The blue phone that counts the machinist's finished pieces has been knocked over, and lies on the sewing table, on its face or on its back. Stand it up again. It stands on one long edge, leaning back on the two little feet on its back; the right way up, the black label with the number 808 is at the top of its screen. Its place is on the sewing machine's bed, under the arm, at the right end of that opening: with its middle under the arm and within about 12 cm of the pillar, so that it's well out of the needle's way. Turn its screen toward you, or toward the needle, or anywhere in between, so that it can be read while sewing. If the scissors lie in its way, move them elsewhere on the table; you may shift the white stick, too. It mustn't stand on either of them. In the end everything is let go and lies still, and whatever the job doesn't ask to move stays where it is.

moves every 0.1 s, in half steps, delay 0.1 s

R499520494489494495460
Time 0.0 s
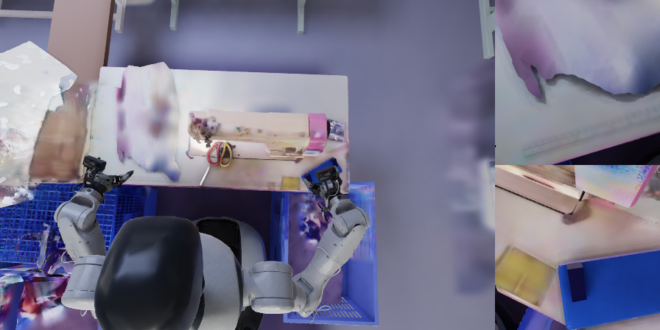C582 R567780279470557576593501536121e547763166 L372773285523558578595504470121e376762164

R498540492477488488460
R499530494484492492460
R500524496486492492460e546466491
R500530493482492491468e555458491
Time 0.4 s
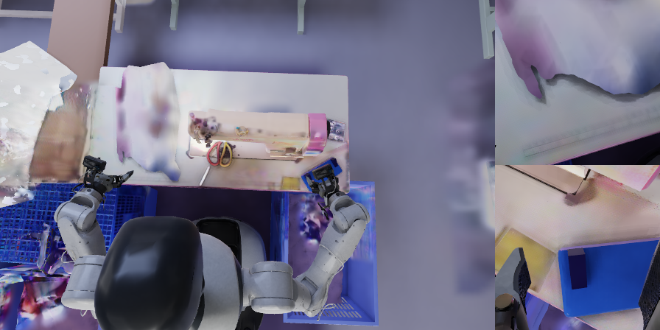C582 R567785279469566568591501541071e552761167 L372773285523558578595504470121e376762164

R500534488480490490482
R499520494490494494495
R499516497491494495500
R500516496491494495500e531474500
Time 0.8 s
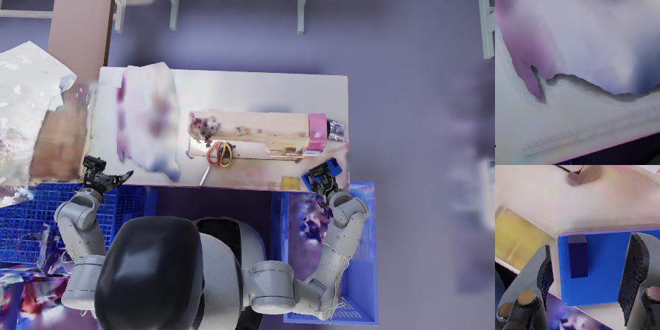C582 R567790277469574560589500545047e559755166 L372773285523558578595504470121e376762164

R499514497490496496500e532470498
R500516493490496496500
R499516494491496495500
R500516496491496495500
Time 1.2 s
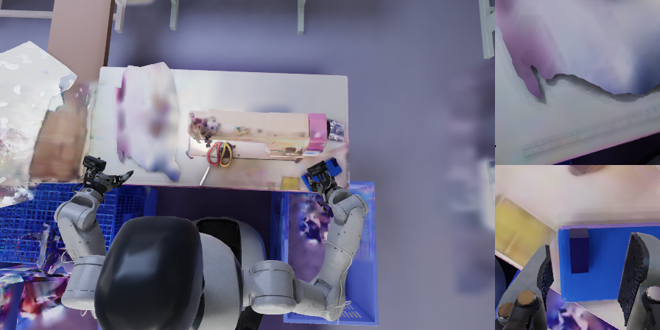C582 R566793277470578555588501548047e564751167 L372773285523558578595504470121e376762164

R499514497493496496500e522480506
R501508498e520480503
R502506497
hold
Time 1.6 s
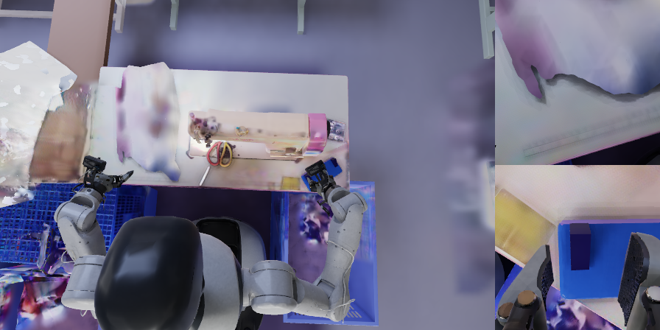C582 R566794276471580552587500549047e566749167 L372773285523558578595504470121e376762164

hold
hold
R493522500500498500500
R488538500
R485542498499498502500
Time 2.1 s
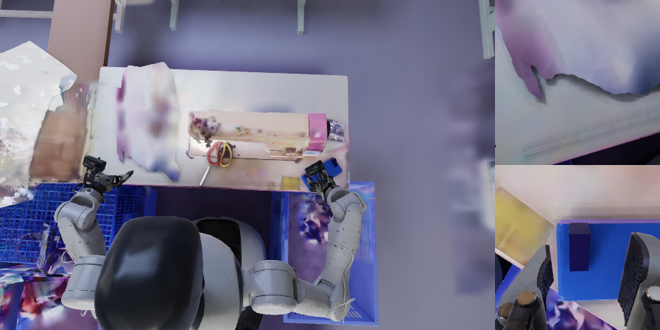C582 R566797276471581551586500550047e566749168 L372773285523558578595504470121e376762164

R490524501e504496500
R494520501e509490501
R499522497
R499524497
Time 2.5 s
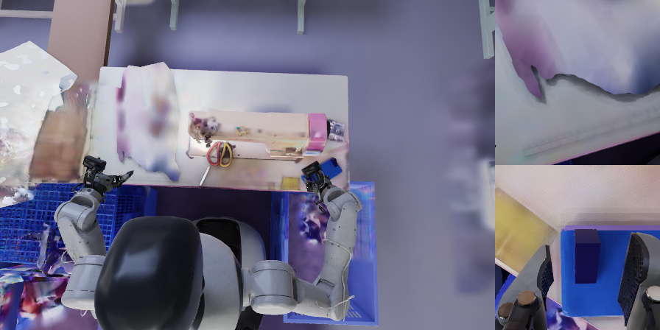C582 R564802277470580551586500551047e566749168 L372773285523558578595504470121e376762164

R498520499
R497516501
R497514501e510488499
R497512501e514484499
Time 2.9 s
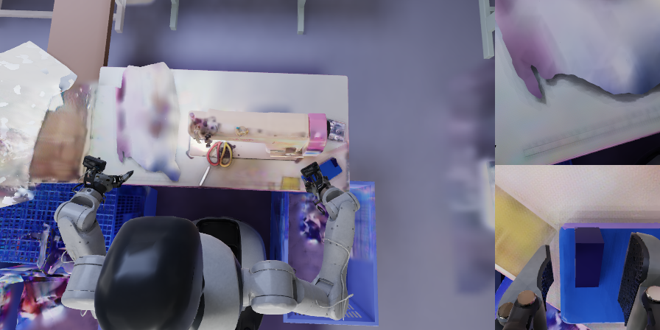C582 R564806277470580551586500551047e566750168 L372773285523558578595504470121e376762164

R500514496
R499512497499498497500
R501508498
hold
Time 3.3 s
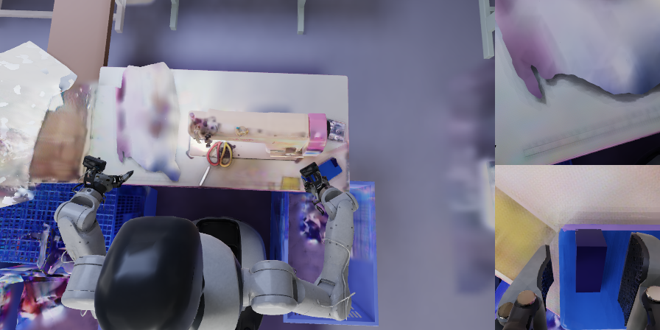C582 R564808276470581551586500551047e567748168 L372773285523558578595504470121e376762164

hold
hold
hold
R500502500500500500460 L500500500500500500479
R500504500500500500460 L500500500500500500479
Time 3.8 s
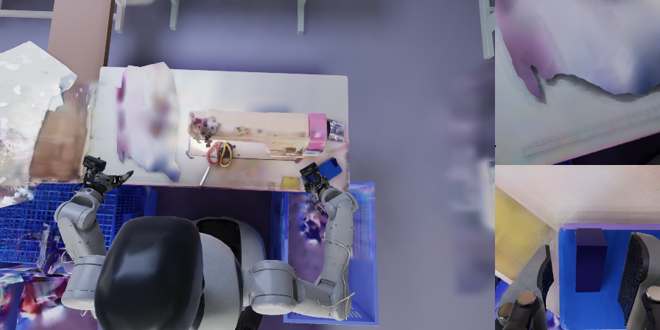C582 R564808276470581551586499551041e567748168 L372773285523558578595504470117e376762164

R500502500499500502466 L500500500500500500486
R498500499499500502482
R500502500500500500482
R500502500500500500482
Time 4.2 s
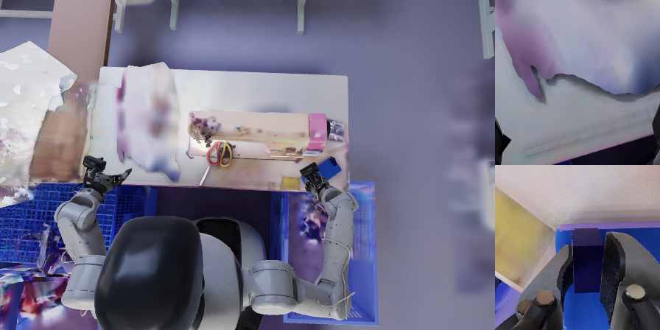C582 R564809276470581551586500551019e567748167 L372773285523558578595504470100e376762164

R501478479 L527500498506510494500
R503454460 L554502496512518488500
R503460472e508470467 L542508493506512490500
R489458477500502504490e511470474 L540508492506512490500
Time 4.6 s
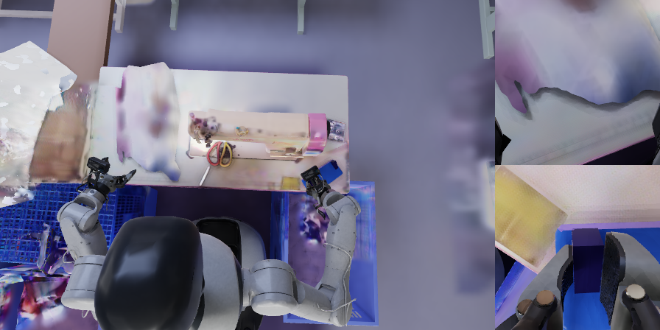C582 R564804272469581550586501551019e567746163 L378773285531553579593501463100e377761162

R475446473496502510490 L551504494510518487500
R478450482499500506490 L544508494506514490500
R465460492495504511490 L539506494506512490500e485488486
R445460497493506519490 L546504493509516489500e479486485
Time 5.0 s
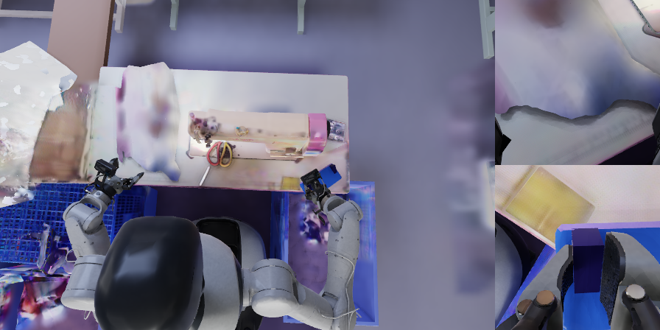C582 R559796267465580549587508549019e568741159 L386773284542545578588498453100e379761160

R442458502494504517490 L546510491506516490500
R444460503494504517490 L546508493506516490500
R439458505495504520490 L548506494509516489500e475490494
R440460506495504520490 L545506495508516491500e465486495
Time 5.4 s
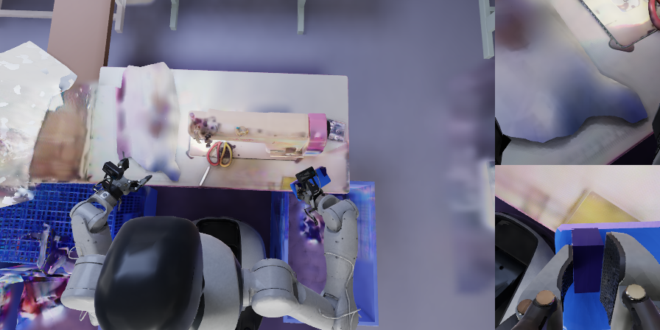C582 R548789266456578545587523544019e569740160 L396773283554536576582495443100e377759159

R439462507495504520490 L547510489505518491500
R434464509495502523490 L549506493509516489500
R436466508496502521490 L545504495509514489500e469492504
R437468511496502521490 L547504496509516489500e455486508
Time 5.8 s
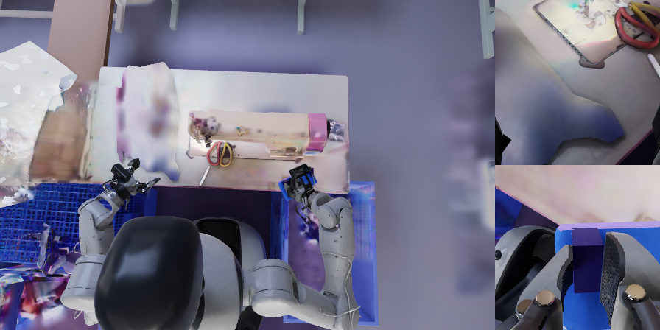C582 R535783267446572543583539539019e570741162 L405773282565527571575493434100e373758159

R432468512500500523490 L551510489508520491500
R435470514501500522490 L546508493506516490500
R435472514500500523490 L544504497508514491500e471498520
R431472516500498526490 L550502495509516489500e460494523
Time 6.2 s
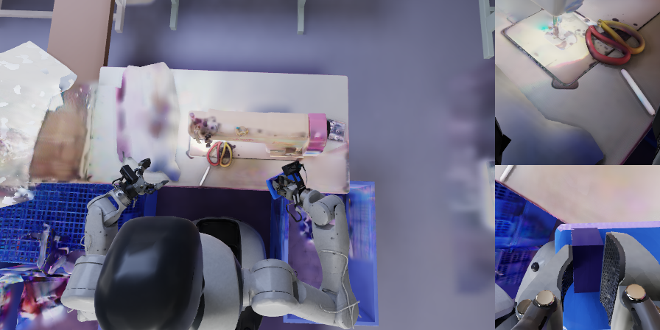C582 R522778269436564542577553537019e570742164 L415774281574517564566492425100e369758161

R436474517500498523490 L547506492508518491500
R437474518498500522490 L546504493508516491500
R435472519498502522490 L547504496511516490500e475502534
R436472517498502522490 L547502496509516489500e463496538
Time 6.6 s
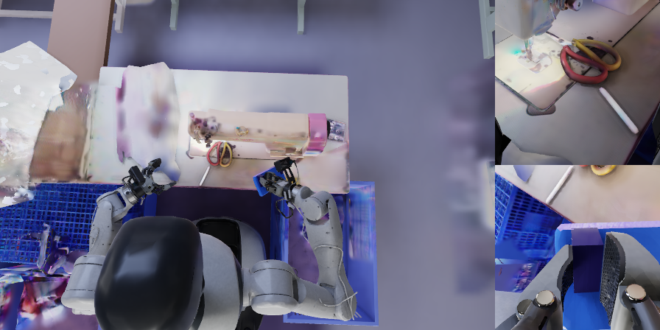C582 R509774272426553541567566535019e570745169 L424774279582507556557493418100e364758166

R431468516497502524490 L547508492507518493500
R430466518494502525490 L549504493509518489500
R434466516495502523490 L547502496509516489500e482504545
R434466516494504522490 L546502498509514489500e473500552
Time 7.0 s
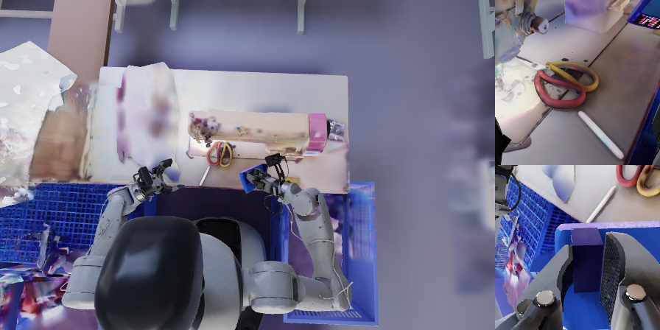C582 R496769275419543540556577531019e568750174 L434774278588497547546495412100e361759173

R431464516491506523490 L549506493510518492500
R434464516494504522490 L548506494510518492500
R434462516494504522490 L547502496509516489500e494506555
R434464516491504523490 L547502496509516489500e489500559
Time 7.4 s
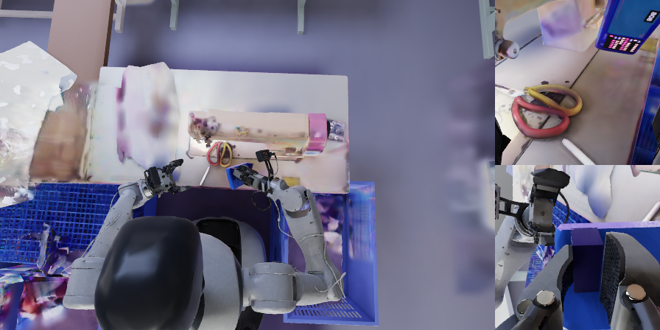C582 R484764278415534541546586522019e563756179 L443774277593488536536499407100e359760183

R438464513492504521490 L545506492509516494500
R461474509497502512490 L527504498505510496500
R469476509498502511490 L523500497503508495500e492496535
R469478509497504512490 L523502497505508496500e489494538
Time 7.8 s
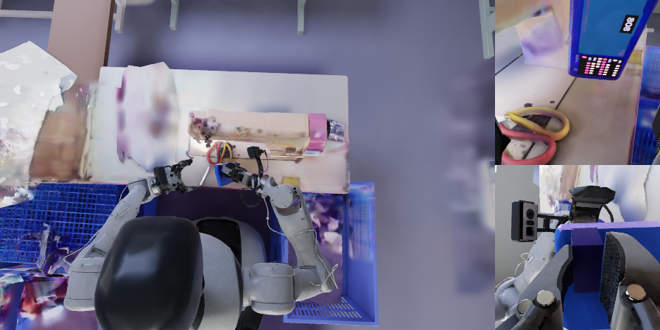C582 R474760280413528541537592516019e558761183 L450775276594481527528502404100e359761191

R468478506497502512490 L522504495505508496500
R474482505496502510490 L517502499504506498500
R480482506498502508490 L514502499502504497500
R483484504500500507490 L512500500502504497500e492494525
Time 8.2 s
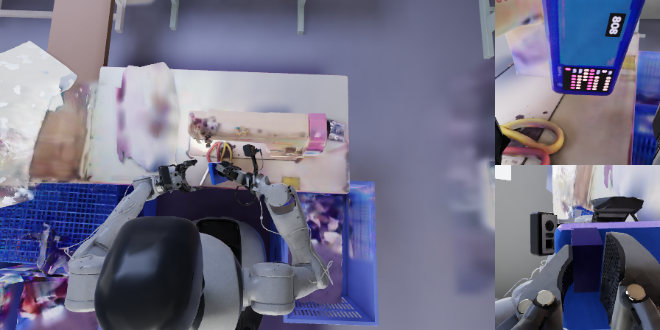C582 R469758281413524542531594512019e554764185 L454775275595478522523504403100e358761197

R486486503501500506490 L511502497e488490528
R488488504500502504490 L508502498503504499500
R490488505499502506490 L508502498503504499500
R488486504 L509502501501504498500
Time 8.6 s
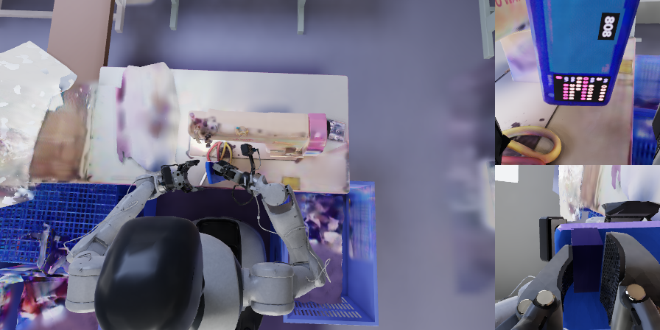C582 R466756281412522542529595511019e552765186 L456775275595476520521505402100e357760200

R491490504 L508500498
R495492504 L506500499e494494513
R498494503 Le491494511
R501494503
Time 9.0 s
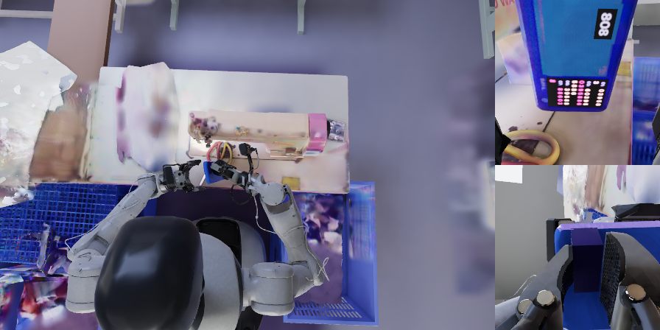C582 R465755282412520542527596511019e551765186 L457775275595475519520505402100e358760202

R501494503
R501494503
R499494502
R500496500
hold
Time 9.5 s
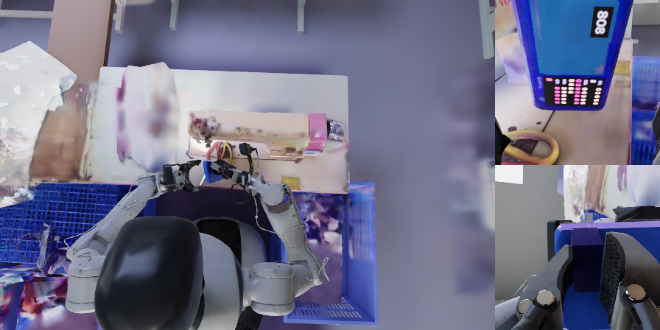C582 R465755282412520543527596511019e551766186 L457775275595475518520505402100e357760203

hold
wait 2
L518496509506500499500
L536492515509500496500
L540490515509502494500
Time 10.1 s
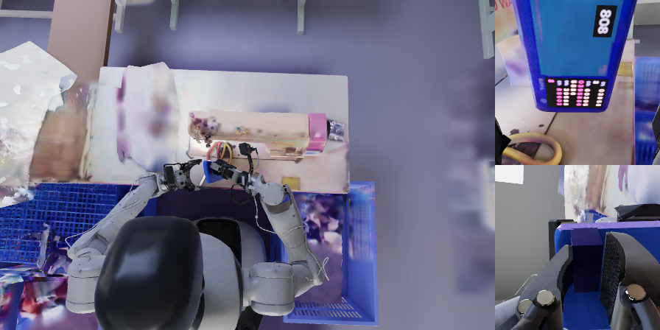C582 R465755282412520543527596511019e551766186 L459775276595474518520507402100e358760204

L524494507
L519496507
L521496504
L523496505
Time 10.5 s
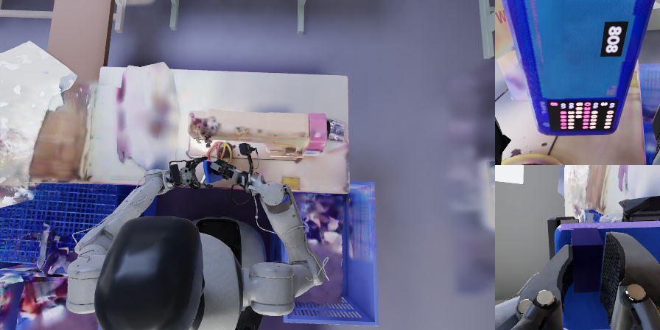C582 R465755282412520543527596511019e551766186 L464773278595472516520509402100e363762207

L520496503
L515496502e501498510
L512498503e498498511
L513498501
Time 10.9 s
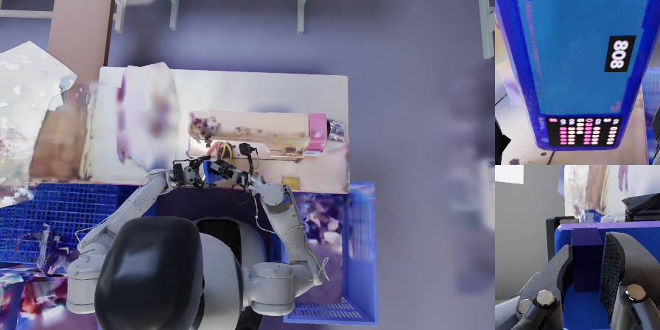C582 R465755282412520543527596511019e551766186 L467772279594471517520509402100e364762208

L512498503
L511498502
L506500501
L504500500
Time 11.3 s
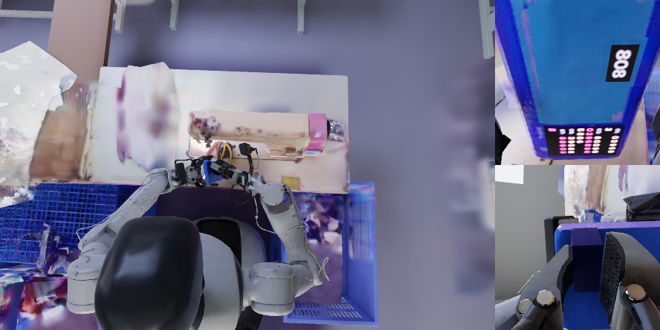C582 R465755282412520543527596511019e551766186 L469772279594471516520510402100e365762209

hold
hold
hold
L503500499502500501460
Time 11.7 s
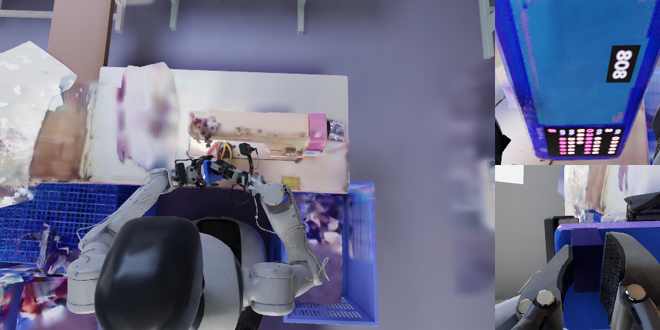C582 R465755282412520543527596511019e551766186 L469772279594472516520509402100e365762209

L501500498502500501460
L501500498500500500467
L500500500500500500473
L500500500500500500473
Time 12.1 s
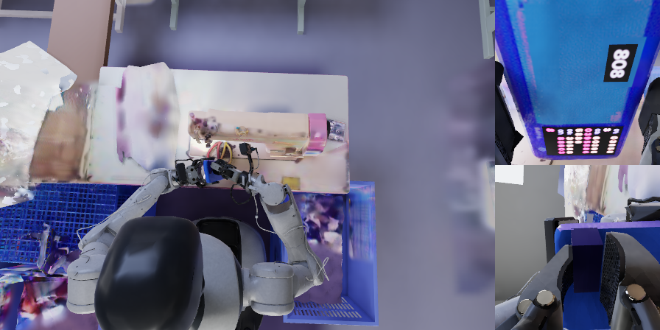C582 R465755282412520543527596511019e551766186 L470772279595472516520510402083e365762209

L500500500500500500473
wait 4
R500500500499500502528
R500500500499500502528
R500502500500500500523
R501504503498502499506
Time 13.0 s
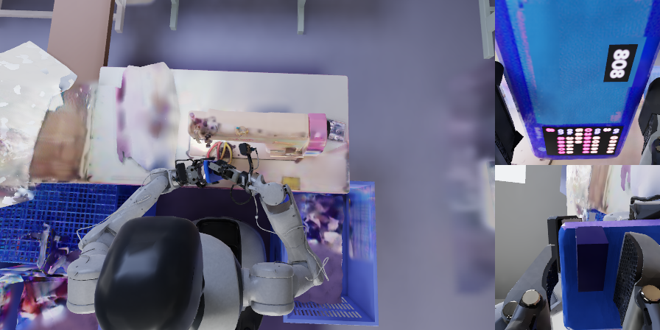C582 R464754282411519542526596511042e551766186 L470772279595472516520510402083e365762209

R501504503
R502500501
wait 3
R530500490501502498500 L497500501497498498490
R556500478 L496502500494496499490
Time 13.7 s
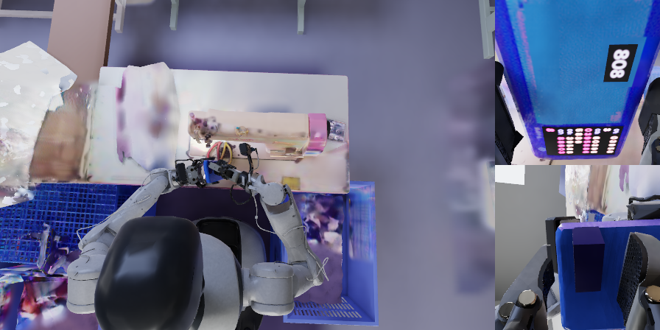C582 R465754282412519543526596511045e551765185 L469772279595472516520509402083e365762209

R565502474502502497500 L496502500492496498490
R543534491512508491500 L487502502482492496490
R520562505522514488500 L481508505470488496490
R505552503510510492500 L487506499479492496490
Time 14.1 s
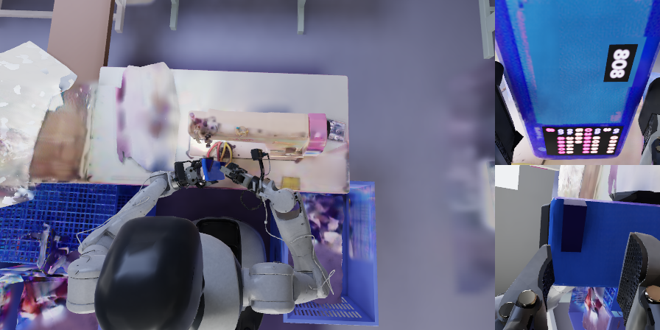C582 R475757280415519549531593518045e554762177 L468773279593472524525499403083e365763205

R504550498511508493500 L485506498479492496490
R509558501523512489500 L480506502471488494490
R512576488523514486500 L477510500465486492490
R513574482522512488500 L479510496465486492490
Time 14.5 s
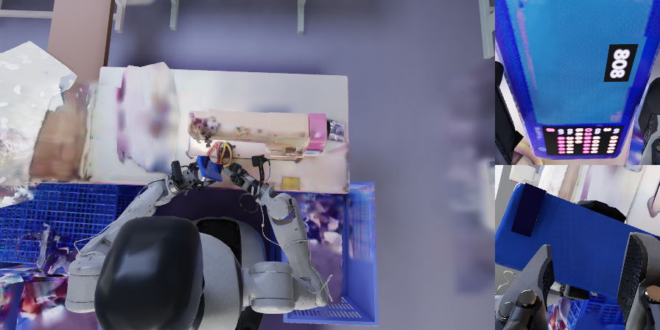C582 R477768280421518559540587529045e552761169 L465774280589474536532479407083e363763198

R514568478523510489500 L478508498465488492490
R514564478524510487500 L479508496464488494490
R507554474524508487500 L478508498465486495490
R503546472526508488500 L479506496466488493490
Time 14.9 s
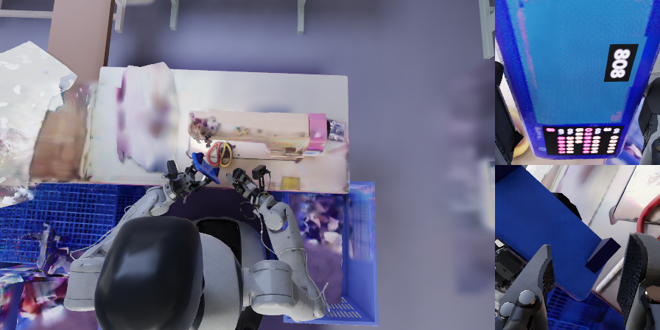C582 R480780277427512567551575542045e548759160 L460776280584481551539455420083e361762189

R497536470526506488500 L479508496465488492490
R491532469526506488500 L479508496465486492490
R484520469528504489500 L480506495465488492490
R477516469527502491500 L482506496466488493490
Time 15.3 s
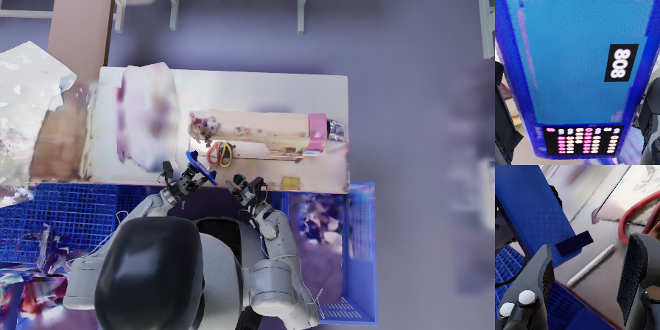C582 R479785272431504572560558555045e543759153 L456778281577492563544434439083e359760182

R470506472529500492500 L480504497466488493490
R464502471530500493500 L482506496466488491490
R465496474528500493500 L482504496469488493490e508494465
R469496478522500495500 L486504496475492494490e509496470
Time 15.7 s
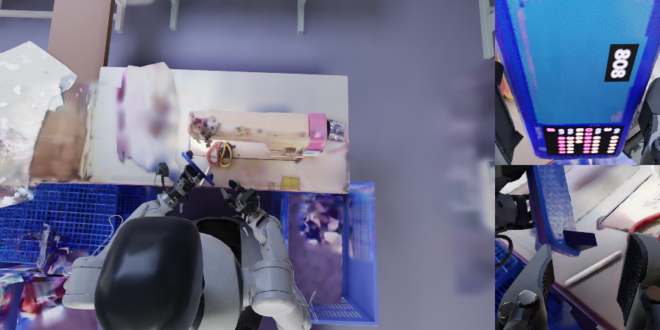C582 R474786266431492572564540566045e537759150 L451780281570506571545419462083e358758176

R474494484519498495500 L489498498480492495490
R485498491508498498500 L493498500489496498490
R490498494507500500500 L498496496490498496490
R488494493510500499500 L495500497489498495490
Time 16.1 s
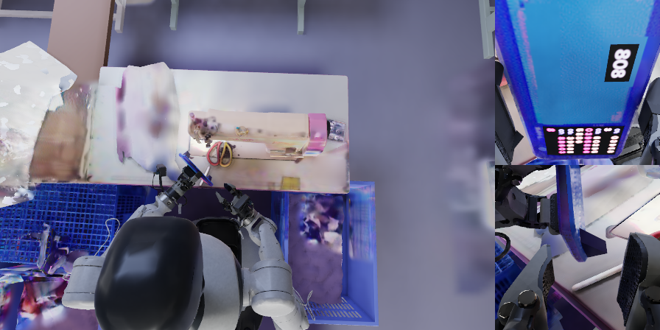C582 R469784263430486570564530570046e535760150 L449781281567513573545414475082e359758172

R486496492508498498500 L497498498490498496490
R490496494508498498500 L496498500492496498490
R490498494508498498500 L497498498492498498490
R490498494508500498500 L498498496492498498490
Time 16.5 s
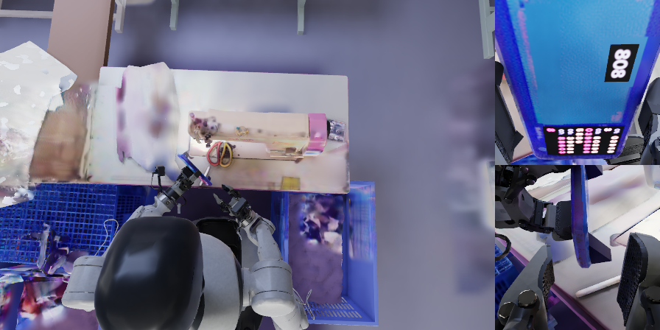C582 R467783261429482568564524573046e535760150 L448782281565517574544412482082e359758171

R490498494508500498500 L497498498492498498490
R493500496
hold
hold
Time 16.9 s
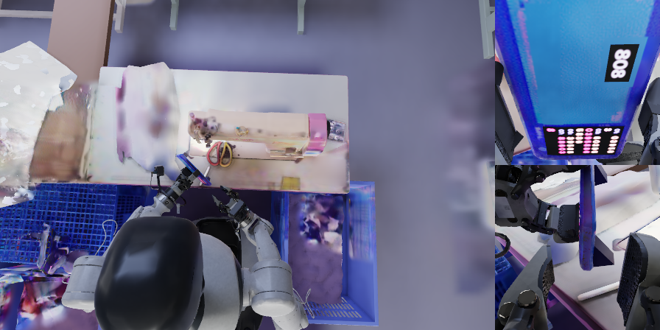C582 R466783260429480567564521574046e535760150 L447782281564520574543411487082e360757170

hold
hold
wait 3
R482494515500498500500
R467492527
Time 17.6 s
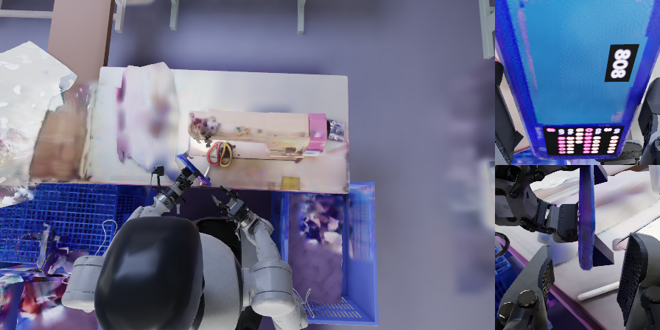C582 R465783261429480567564521574046e534761151 L447782281564520574543411487082e360757170

R466488528501498503500
R481492516
R484494514
R483496516
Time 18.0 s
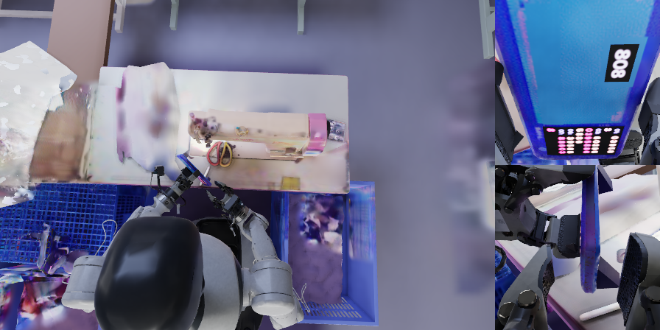C582 R460781265428480566563521575046e531764154 L447782281564520574543411487082e360757170

R485494517
R487496513
R489496510
R490498508
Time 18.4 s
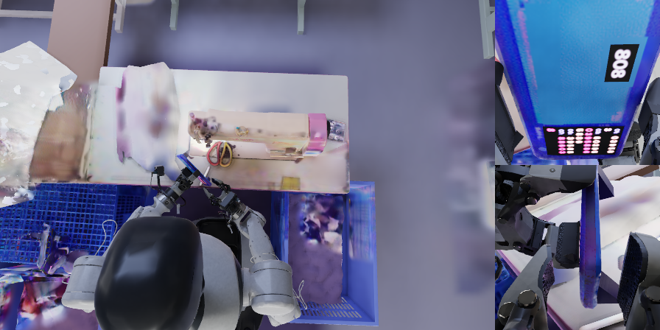C582 R457780268428480566563521575046e529765156 L447782281564520574543411487082e360757170

R492498509
R492498509
R490498508
R495498504
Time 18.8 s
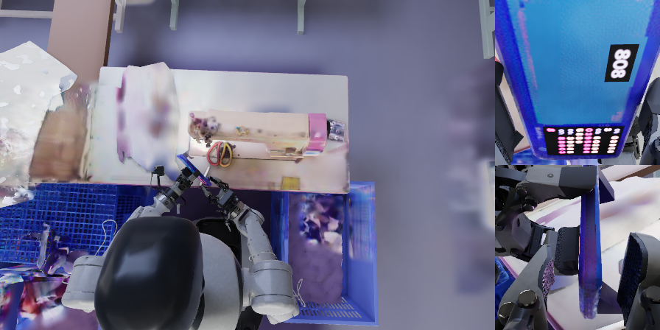C582 R455780269428479566563521575046e528766157 L447782281564520574543411487082e360757170

hold
hold
hold
R500500500500500500460
R500500500500500500460
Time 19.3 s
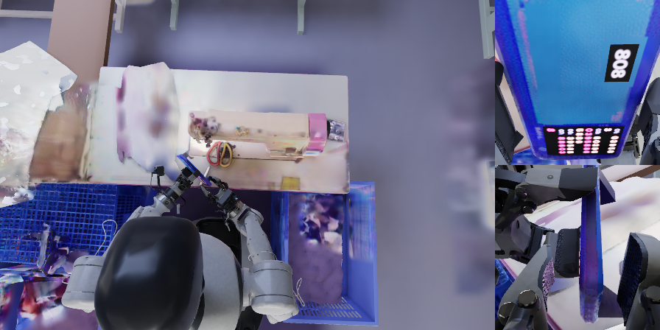C582 R455780270428480566563521575039e527766158 L447782281564520574543411487082e360757170

R500500500500500500467
R498500499499498502485 L502500501500500500475
R497500498500498500485 L502500501500500500476
R497500498500498500485 L502500501500500500476
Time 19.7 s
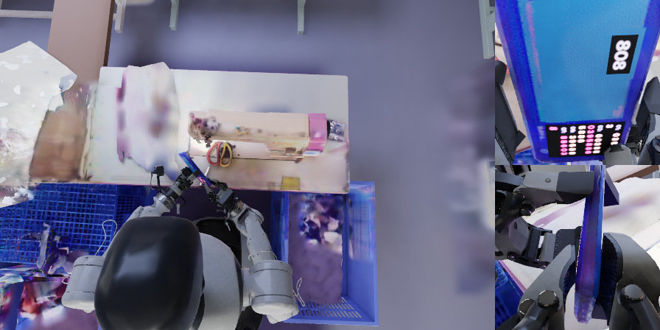C582 R455780270428479567563521574016e527766158 L447782281564520574543411487079e360757170

L503500499500500500476
hold
hold
R498500496
R498500496
R497500498
R497500498
R498502496
R498502496
R498500496
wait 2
R497500498
R497500498
R497500498 L501500498500500500525
R497500498 L501500498500500500525
L500500500500500500521
